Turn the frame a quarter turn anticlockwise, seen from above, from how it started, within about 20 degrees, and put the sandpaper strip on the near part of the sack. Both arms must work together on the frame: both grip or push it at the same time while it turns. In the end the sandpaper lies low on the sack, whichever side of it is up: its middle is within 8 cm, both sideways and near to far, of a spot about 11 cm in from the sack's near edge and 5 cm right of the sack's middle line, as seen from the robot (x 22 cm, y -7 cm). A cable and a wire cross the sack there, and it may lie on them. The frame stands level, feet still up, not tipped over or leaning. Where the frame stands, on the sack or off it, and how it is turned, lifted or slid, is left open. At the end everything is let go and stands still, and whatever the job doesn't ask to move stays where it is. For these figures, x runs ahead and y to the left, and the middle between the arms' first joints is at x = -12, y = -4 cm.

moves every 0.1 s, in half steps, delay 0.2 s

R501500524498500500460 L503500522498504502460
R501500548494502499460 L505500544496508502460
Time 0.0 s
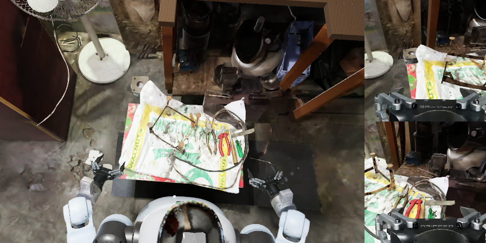C570 R592794304480556580597500525104e581759158 L431796313526557578595498470104e433760168

R496500567494502499470e587528556 L511498561496510502471e408518561
R486500572494502499489e669456551 L515500565496510504490e401512568
R484504568492500497500 L519504562496512504500
R472516558489498495500 L525502562496512502500
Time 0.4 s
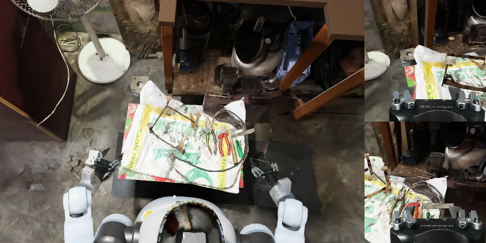C570 R592792317482559579598501521064e597760168 L433796323529561574593500464065e418762178

R468514558490500497500 L525502562494512503500e359438585
R464512558492500499500e608460612 L526508553493514507500e376436593
R458510555492500497500 L528510553495514507500
R449512548492500497500 L534508554494512505500
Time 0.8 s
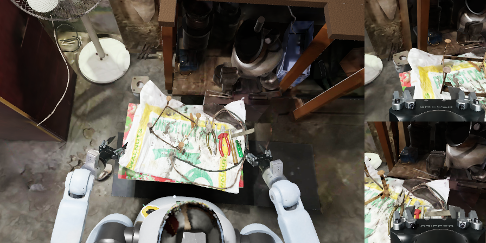C570 R586795329484565575598501521064e627750186 L438796336533564570590500457065e396756195

R445508547494500499500e543496614 L534506554494510505500e431454604
R440510537494502499500e531500609 L536506552494512505500
R437510529494502497500 L538508552494512505500
R431508526492500499500 L538506552496512504500e467464602
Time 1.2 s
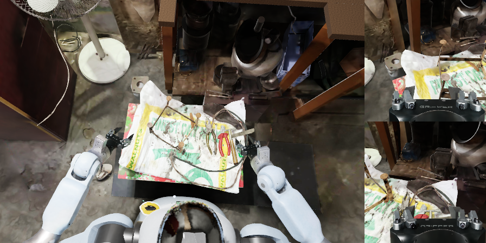C570 R575798338486569571598501519064e637749209 L446798347537567564586501449065e382748215

R428508520492500499500e495522597 L540506550496512504500
R431508514494500497500e488524590 L540506550494510505500
R427510510494500499500 L542504552494510505500e492466602
R428510504494502501500 L538504552497512506500
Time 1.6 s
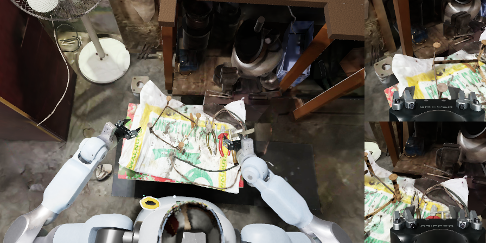C570 R561800341488574566598500518064e635755228 L455799356541571558582500442065e378743235

R427512496492502501500e459540567 L542506552496512504500
R427512494492500499500e460534569 L546506549496512504500
R429510494494500499500 L544506549496512504500
R428514486492502499500 L546508547494512505500
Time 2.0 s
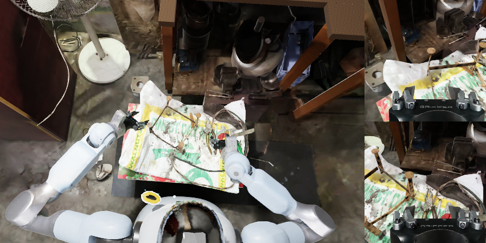C570 R547803341489577562599501516064e627764242 L464801366543574552576502435065e379738254

R430516484492502499500e453524560 L544508549494510505500e524470586
R429514482492502499500e459512563 L542508550496510504500
R435514481494502497500 L540510552496510504500
R431514478492500499500 L538514550494510505500
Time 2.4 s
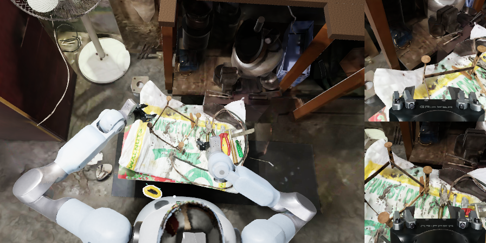C570 R533805338492581558599501514064e618767256 L473803375545577546571501429065e384734271

R437516479492500499500 L532516553494510505500
R455508491497500494500 L524516550496510504500
R456512487495500494500e470412606 L519516542496508504500
R467508492e469432580 L514512535498504502500e529474545
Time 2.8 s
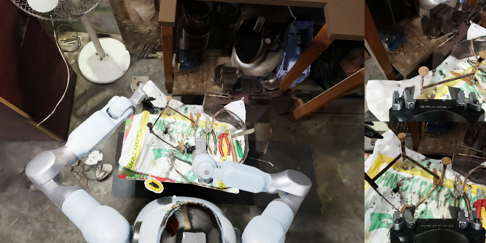C570 R518809332491585553599502512064e614757276 L481807385546580539564500424065e391731284

R482504498 L509508523498502502500e518466532
R483506494498500498500 L500510520498504504500
R481508494e477474531 L506510515
R484506498e480470533 L504512514
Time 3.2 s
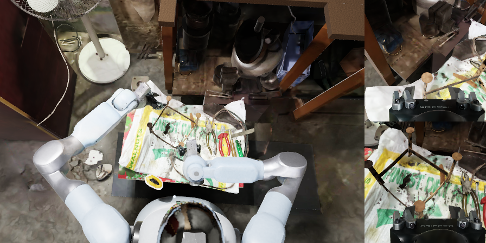C570 R513810330493586551599501512064e608746289 L484809390546581536562499421065e396728292

R488506499498500498500 L503510512500502502500e512474521
R488506497 L505508509e513466523
R490504497e483468526 L499504512500502504500
R490504497e482456532 L501506510498502502500
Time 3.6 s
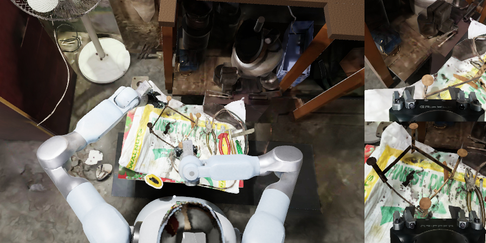C570 R510811330493586550599501512064e605742294 L485811392546581535561499421065e399726295

R490502501500500498500 L505508509
R494504499 L503504508e510480515
Re494474515 Le505478509
Re495474513 L496500502
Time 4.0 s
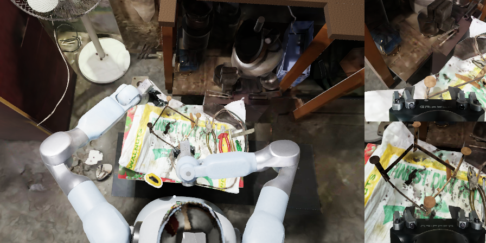C570 R508812329494587550599501512064e602737298 L486812393547582534560499420065e400724297

R501498506
hold
hold
hold
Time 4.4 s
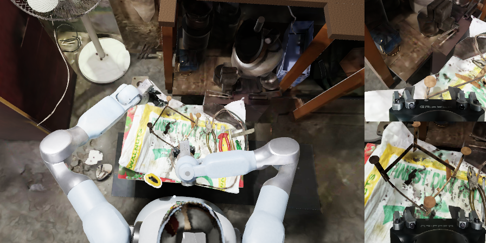C570 R508812329494587550599500511064e601735299 L486812393546582534560499420065e402722299

hold
R499518508 L511516507
R498536518 L519532512
R501546524e491492507 L521546510
R501544524e487484512 L515546510
R504524520 L509532507e522496518
R504520514 L507524505e520492516
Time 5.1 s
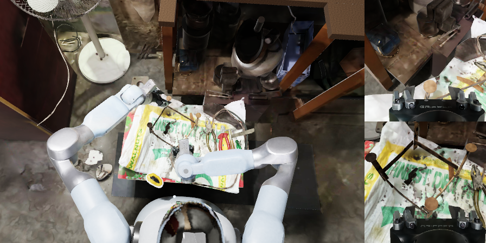C570 R507820333494587549599501512064e600735300 L490819396546582534560499420065e406724301

R497522512 L505522509
R501516508e489482511 L505514507
R502506502500500500460e493478511 L502510500498502500460
R501498506502500500460 L500506498498502500460
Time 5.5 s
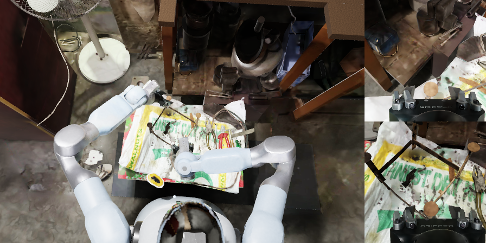C570 R507824335494587549599501511064e598734301 L492822398546582534560500420065e409724304

R500500502500500500460 L500504498500500500460
R500500500500500500466 L500502498500500500466
R502500502500500500472 L500502496500500500472
R502500502500500500472 L500502496500500500472
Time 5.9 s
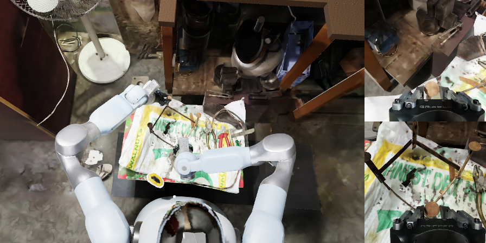C570 R507824335494587549599501511029e598732302 L492823398546582534560499420029e410725304

R502500502500500500472 L500502498500500500472
R502478502 L500480498
R502456500 L500458498
R500462504 L502462502
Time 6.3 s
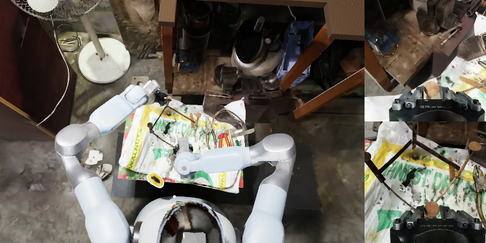C570 R507823335494587549599501512029e598731302 L491823397546582533560499420029e409724304

R501484506e498486504 L502482504e498482502
R500496502 Le500488502
R500496504 L500496500
R500496504 L500496500
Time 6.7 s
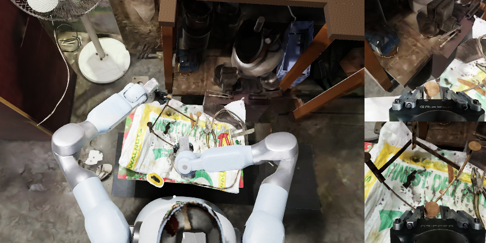C570 R507819335494587549599501512029e599728303 L491818398546582534560499420029e408722304

R500496502
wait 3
R505498506500492500490 L488498497500492500490
R511498511500484500490 L473498497500484500490
R518498516502472500490 L459500493500472500490
R524500519502464500490 L448502488500464500490
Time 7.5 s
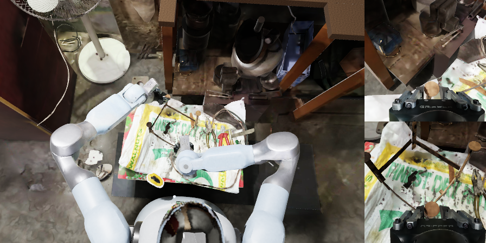C570 R508819336491587549598501518029e602726302 L488817398544582537565500424029e406721302

R523500522500462500490 L448502482500464498490e462496468
R521498524500464500490 L449500480500464498490e467492472
R520498530500464500490 L449498480500464500490
R520500532500464500490 L453496479500464500490
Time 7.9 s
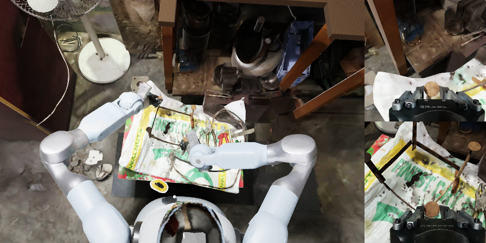C570 R512819341477587545590501544029e611718297 L476818394532582547583499445029e399722296

R518502534500462498490 L455500475500464500490
R516502536500462498490 L457500473502462500490
R514500539498464500490 L460498470502462500490
R513502541498464500490 L462498468500464500490e488504483
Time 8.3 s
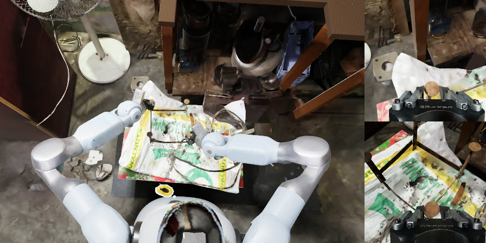C570 R514818348466586537573500568029e617711294 L466818389517582554596500470029e393723290

R509502545500464498490 L464498470500464498490
R507502545500464498490e467458524 L466498468500464498490
R505502546500464498490e459460529 L470498465500464500490
R506502552500464498490 L474496467502462500490
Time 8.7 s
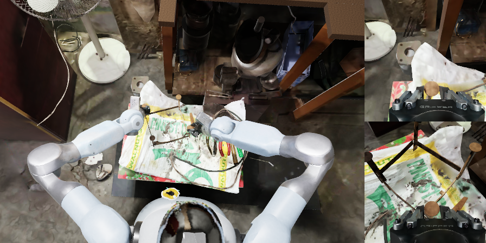C570 R515818356456586525551501586029e614706296 L457818382501582557600499498029e391725287

R500504552500464498490 L476498465502462500490
R498504551500466498490 L480500464500464500490
R494502553500466498490 L484498464500464500490e510528501
R492502555500464500490 L486498463500462500490e512530503
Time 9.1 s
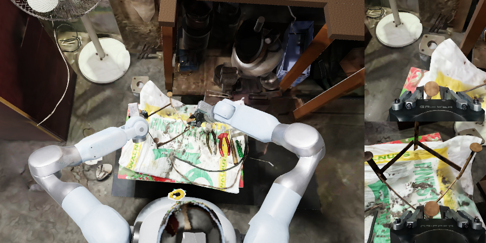C570 R514818365451586512525500597029e604702302 L451818374485582555596500526029e392728287

R490508550500468500490 L490504465500466498490
R491510541500474498490 L495506472500474498490
R494510535500480498490e454542517 L497506478500478498490
R499508524500490498490e477536507 L503502490502488500490
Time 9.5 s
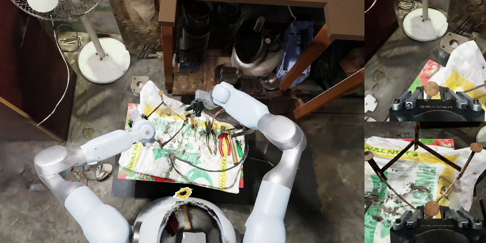C570 R511818373450586500500500600029e592705308 L447818367472582550587500550029e394732288

R500514514498496500490 L503508494500494500490
R499516512500496500490 L501514494500494500490e508488515
R499518510 L502516496e510484517
R499514508500498500490 L500512498500496500490
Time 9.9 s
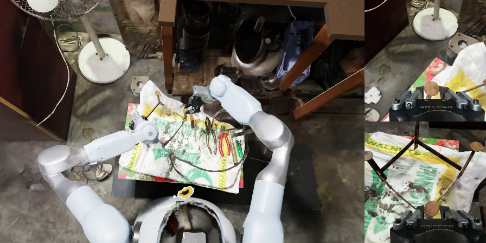C570 R510821376450587496492500600029e586711310 L447820364468582548583499556029e396733289

R501512508500496500490 L502512496
R501512508 L504512496500496500490
R499514506498496500490e488530499 L501514494e510490513
R498512504e492528499 L500510496498496500490e510484515
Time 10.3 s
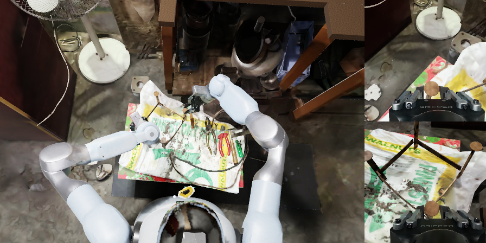C570 R509823378450587495490500599029e583714311 L447822364467582547581499558029e397731291

R498506504 L498504500
hold
hold
hold
